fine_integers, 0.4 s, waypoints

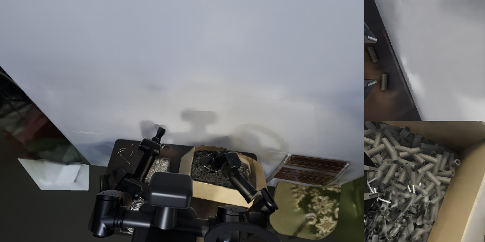R 401 -224 111, -7 21 -98, 96 28 -1, 30. L 554 154 86, 48 -8 -87, -34 -94 -10, 51. Camera -82 -44 1357, 57 4 -82, 11 -99 3
40144,-22365,11102,-17693,-23619,-1880,3044,55372,15415,8636,-29799,5566,-7942,5113

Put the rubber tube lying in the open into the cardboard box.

40202,-22290,11112,-17683,-23627,-1890,0,55859,17368,4518,-30300,588,-8646,5238
